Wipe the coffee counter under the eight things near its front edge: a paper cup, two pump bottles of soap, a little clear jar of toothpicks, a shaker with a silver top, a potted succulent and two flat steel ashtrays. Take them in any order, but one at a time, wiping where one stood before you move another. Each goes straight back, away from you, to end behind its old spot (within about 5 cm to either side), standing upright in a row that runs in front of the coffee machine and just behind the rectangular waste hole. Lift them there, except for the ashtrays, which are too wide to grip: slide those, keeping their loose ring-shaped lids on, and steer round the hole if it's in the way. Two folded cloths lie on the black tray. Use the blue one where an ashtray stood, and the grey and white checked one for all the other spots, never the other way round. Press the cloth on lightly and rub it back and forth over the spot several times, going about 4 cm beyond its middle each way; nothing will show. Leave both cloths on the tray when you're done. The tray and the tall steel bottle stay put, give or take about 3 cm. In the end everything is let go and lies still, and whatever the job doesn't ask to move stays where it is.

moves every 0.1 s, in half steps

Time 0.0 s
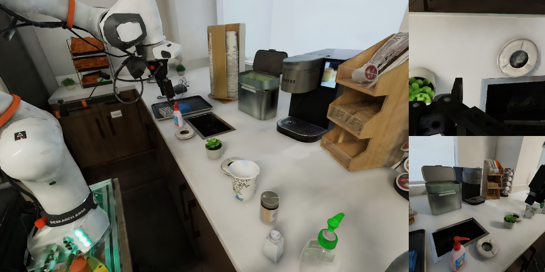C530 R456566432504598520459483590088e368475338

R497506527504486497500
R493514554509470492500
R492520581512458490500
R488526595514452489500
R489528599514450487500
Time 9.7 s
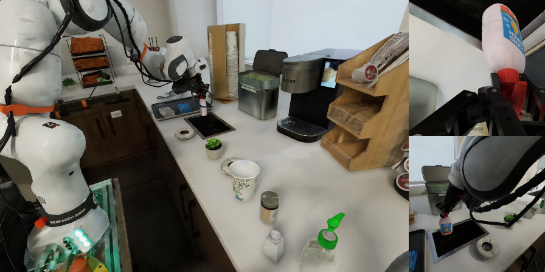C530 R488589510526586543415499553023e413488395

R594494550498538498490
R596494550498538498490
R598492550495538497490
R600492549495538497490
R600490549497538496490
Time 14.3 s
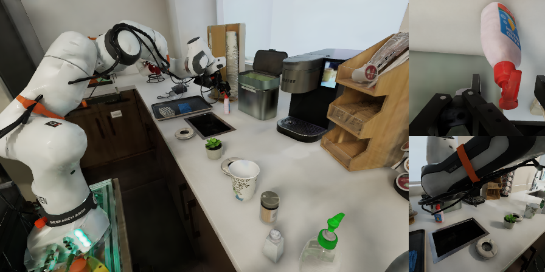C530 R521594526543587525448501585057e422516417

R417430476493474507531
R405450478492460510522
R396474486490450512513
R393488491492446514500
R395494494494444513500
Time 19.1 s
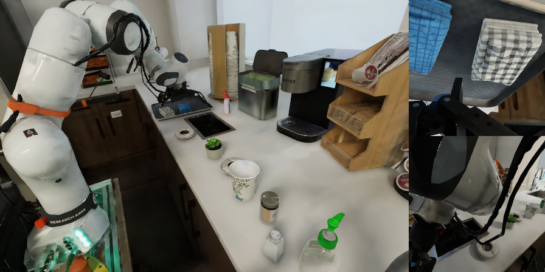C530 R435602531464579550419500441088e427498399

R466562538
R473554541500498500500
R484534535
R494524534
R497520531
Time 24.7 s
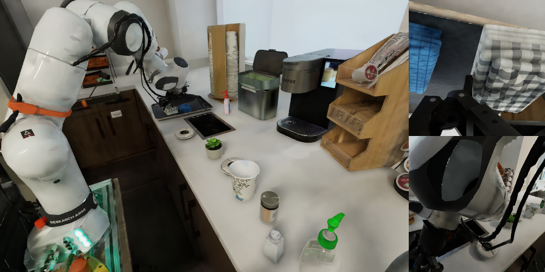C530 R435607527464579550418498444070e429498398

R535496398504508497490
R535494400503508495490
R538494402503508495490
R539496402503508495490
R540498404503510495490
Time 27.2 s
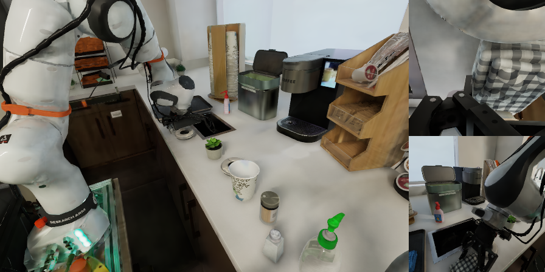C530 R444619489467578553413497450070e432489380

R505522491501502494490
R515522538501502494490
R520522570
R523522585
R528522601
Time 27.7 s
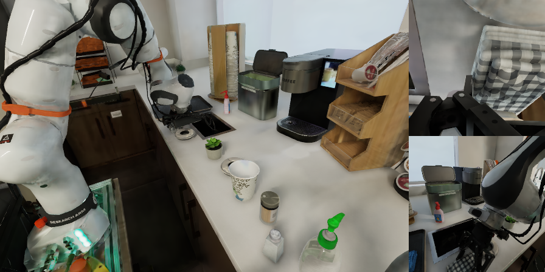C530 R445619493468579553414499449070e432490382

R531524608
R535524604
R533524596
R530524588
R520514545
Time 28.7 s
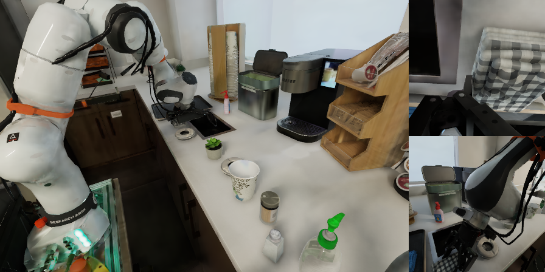C530 R448619503468578554413499450070e435495387

R482506387
R481506394
R483506402
R484504409499500494490
R494514452499500494490
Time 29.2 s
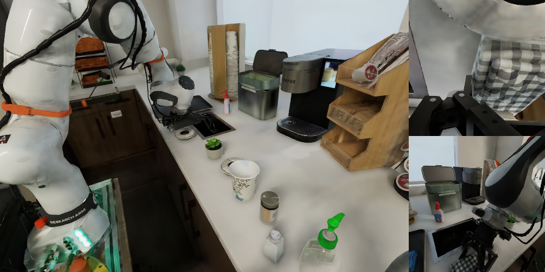C530 R445619489467578554413498450070e433489380

R503522491
R511522537
R518522568
R521520586
R526522601
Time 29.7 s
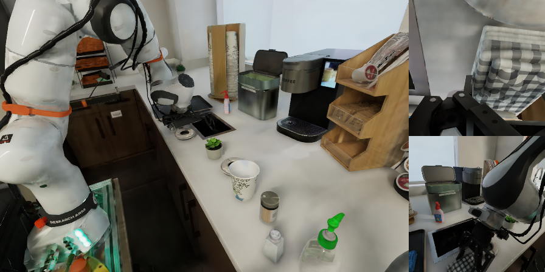C530 R445618493468579552414499449070e433490382

R531524608
R532524602
R531524596
R530524588
R520514545
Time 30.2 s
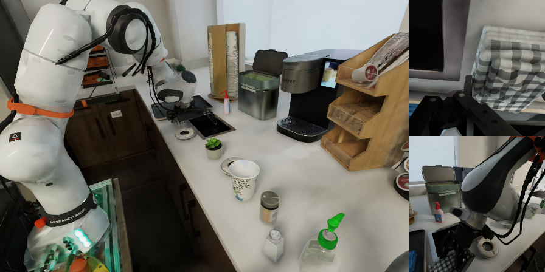C530 R448619507469579553414500449070e435496390

R511506506
R501506461
R494506430
R489506415
R486506397
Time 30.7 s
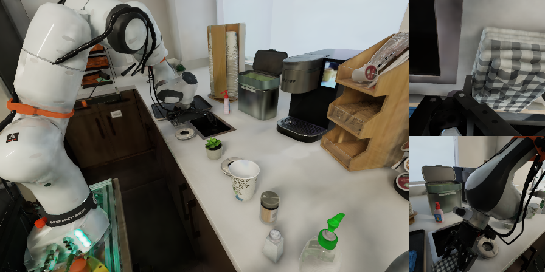C530 R448619503468578553413498450070e435495387

R482506387
R481506394
R482504400
R484504409499502494490
R494514452499502494490
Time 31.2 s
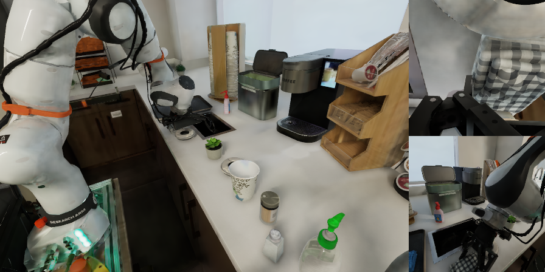C530 R445619490467578554413497450070e433489379

R503522491499502494490
R513520538501502494490
R518518566501502494490
R523516585
R521518571
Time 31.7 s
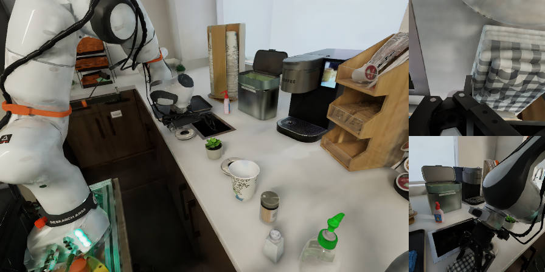C530 R445618493468579553414499449070e433490381

R524518569
R525518561
R527516558
R524516555
R521516549
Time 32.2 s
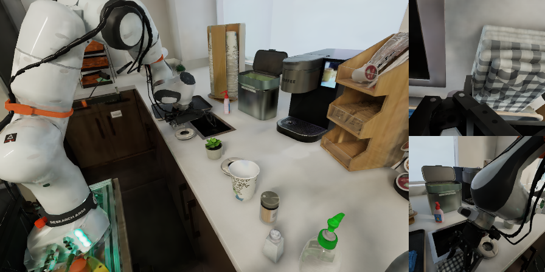C530 R447618501469579553414500450070e434493386

R520516543
R517514540
R517514538
R514514534
R513512530
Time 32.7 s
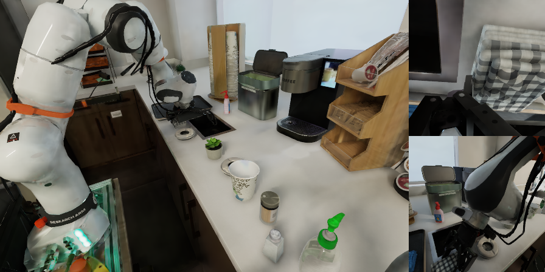C530 R448618505469579553413500450070e435495388

R513510526
R512510520
R509510519
R509510515
R509510515
R509510515
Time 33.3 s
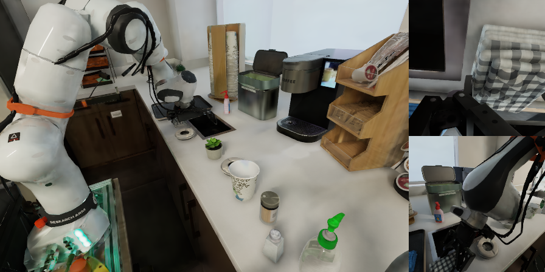C530 R449618507470579553413500450070e435496389

R509510515
R506510513
R504510509
R503508506
R500506502
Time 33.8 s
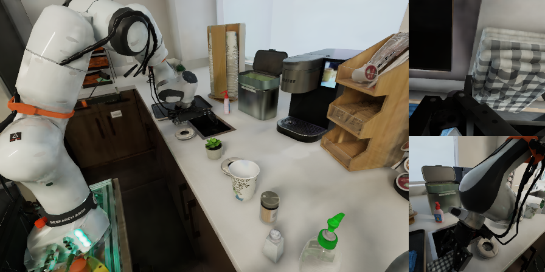C530 R449619509470579554413500451070e435497390

R500506498
R499504496
R499504496
R499504496
R500502498500500500519
R500500500500500500519
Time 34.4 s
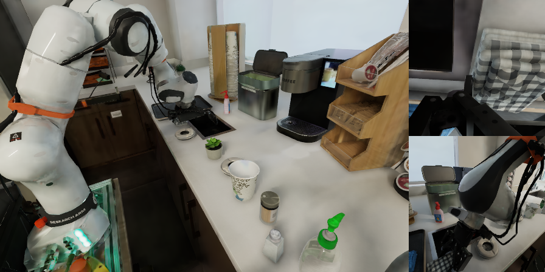C530 R449619509470579554413500451072e436497390

R509478484498502500519
R518456466498504500513
R529438448494512503500
R534424427489518504500
R534428407481528507500
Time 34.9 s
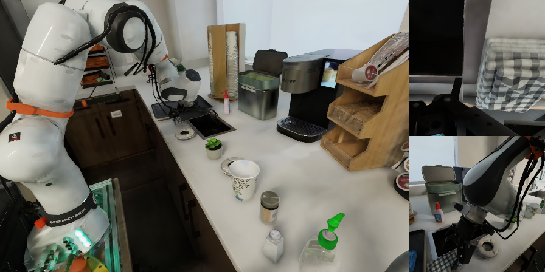C530 R455616505471580553410496457088e434495388

R530436393475536508500
R527446388473540507500
R525452386471542507500
R523456386473544507500
R523458386473544507500
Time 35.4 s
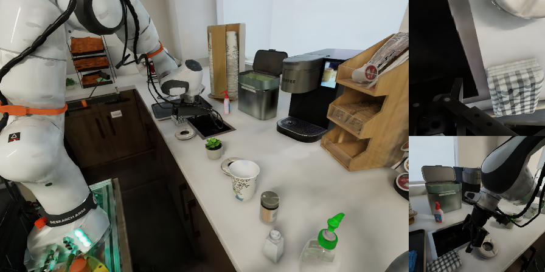C530 R462611491478585547403486479088e427486382

R521458389474544505500
R521458389474544505500
R519458391476544504500
R519458391476544504500
R520458393478544502500
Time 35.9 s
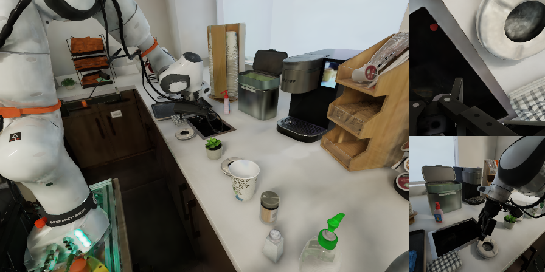C530 R471607472487592538403481512088e419480375

R520458393480544502500
R518458395480544502500
R516460396482544501500
R516460396482544499500
R516462396484546499500
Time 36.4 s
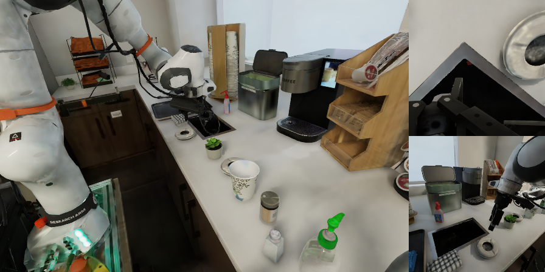C530 R478603456495596529410483540088e412476369

R518462395484546499500
R520462393485546497500
R522464393485546497500
R520464393487548496500
R520464393487548494500
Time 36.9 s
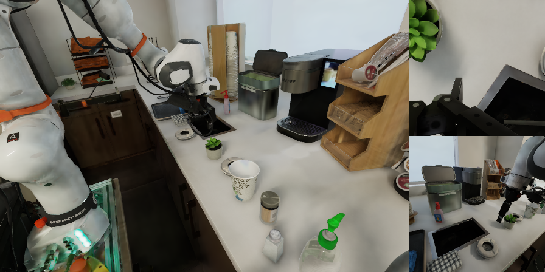C530 R485599440503598520425489565088e407473363

R520464393489548494500
R506470420491534495500
R503472426493532495500
R502476433493530495500
R504476432493530495500
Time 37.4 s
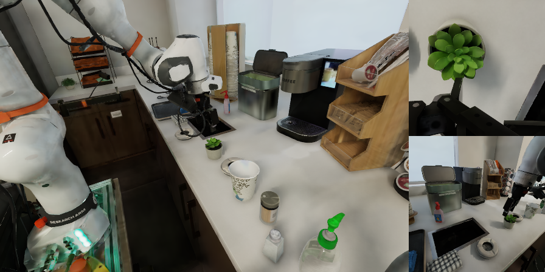C530 R490596429509599514440494580088e402472360

R498480445495522495500
R497480450495520495500
R494482454495518497500
R494482456497516496500
R495482458497514496500
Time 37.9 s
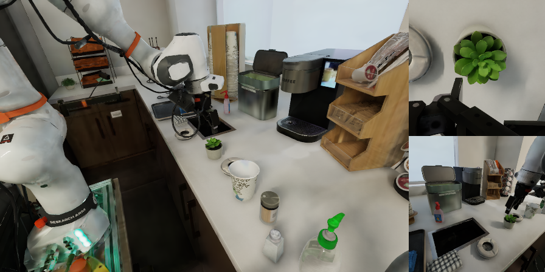C530 R493595422513599510451497587088e400472358

R495484460497512496500
R493484463495512497500
R493484463495512497500
R492484465497512496500
R489486470497508496500
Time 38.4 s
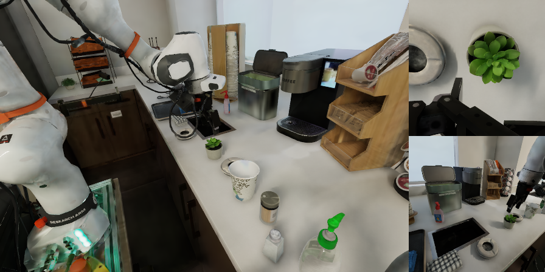C530 R495594419514599508457499590088e399471358

R487486474497506496500
R486488478
R485488482
R485488482
R485488482
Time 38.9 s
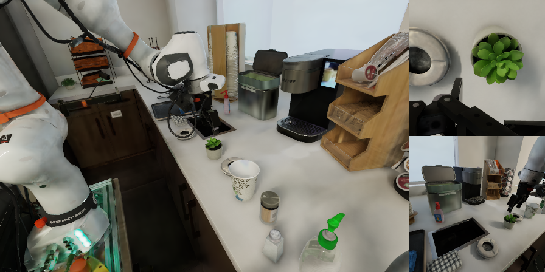C530 R494594417515599508458499591088e398471357

R487490486
R488492490
R491496495
hold
hold
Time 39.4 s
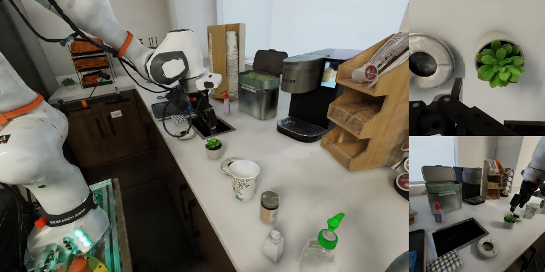C530 R492592415516598507458501591088e394471356

R505502503
R505502503
R505502503
R505502505
R503502506
R503502506
R503502506
R503502506
R505502505
R505502505
R503502504
hold
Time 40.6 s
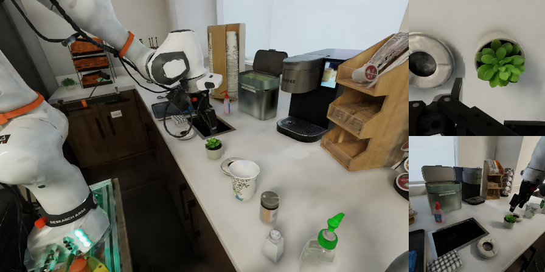C530 R493592416516598507459501591088e395471357

hold
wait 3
R502520502
R507542505
R511564506
R516578509
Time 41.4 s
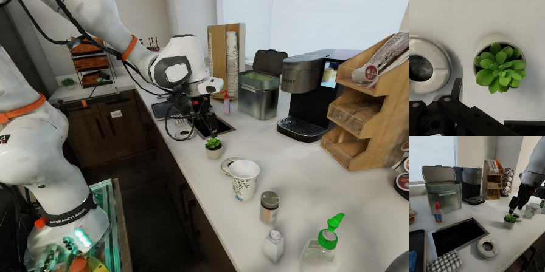C530 R493596416515599507458500591088e398471358

R517580507
R517574505
R515560505
R513538504
R513528506
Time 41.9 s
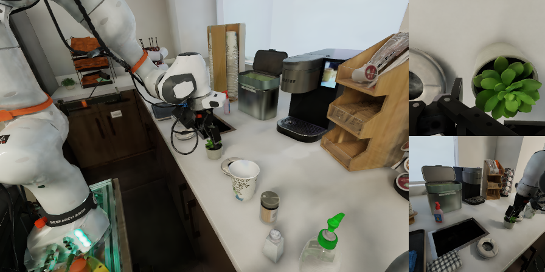C530 R494609417514599506458500591088e409474361

R513522506
R513520504
R513522504
R513522502
R513522502
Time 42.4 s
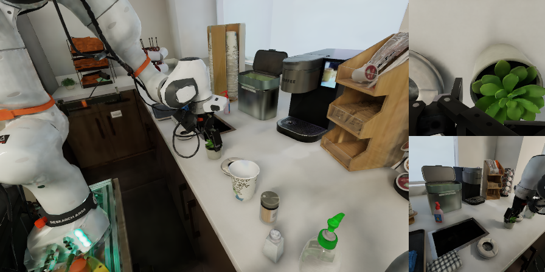C530 R495612418514599506458500591088e412475362

R513522502
R513516502
R511510502
R510504500
R510500500
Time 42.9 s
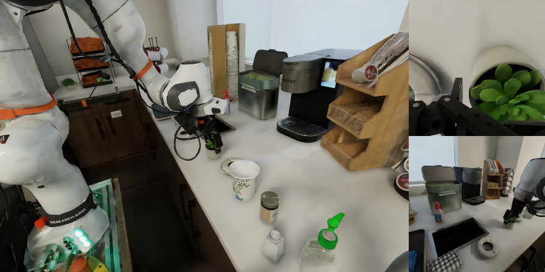C530 R495615418514599506458500591088e415475363

R508500499
R508500499
R506502499
R502502498
hold
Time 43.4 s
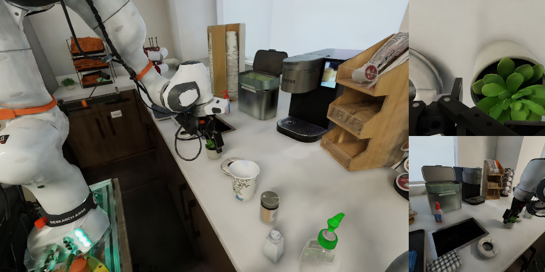C530 R497615418516599507458500591088e415476363

hold
R497500496
R497500496
R495500497
R496500499
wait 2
